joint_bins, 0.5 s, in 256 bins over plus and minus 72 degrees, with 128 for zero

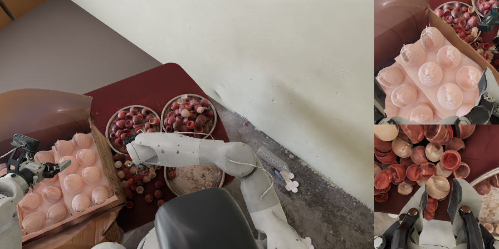R joints 8 -104 -18 -66 34 49 64, 371 164 87, 7 9 -99, 45 -89 -5, 28. L joints 128 -29 -162 -118 -7 -19 -76, 360 439 342, 75 -30 -58, -39 -92 -2, 126. Camera 43 17 1169, 42 -3 -91, -9 -100 -1

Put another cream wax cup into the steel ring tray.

134 143 127 101 126 122 128 0 128 128 128 128 128 128 128 255
